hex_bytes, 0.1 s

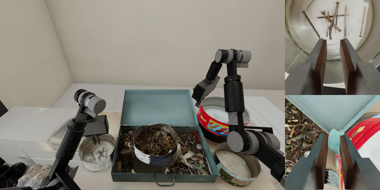R 310 487 587, -3 99 15, 76 -8 64, 11. L -236 604 423, 0 100 0, 99 0 14, 13. Base. Camera 732, 0 59 81, 100 0 0

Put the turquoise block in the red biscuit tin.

6D5AE686F78B83E93AFFF800800800800800800D5D8008007FB
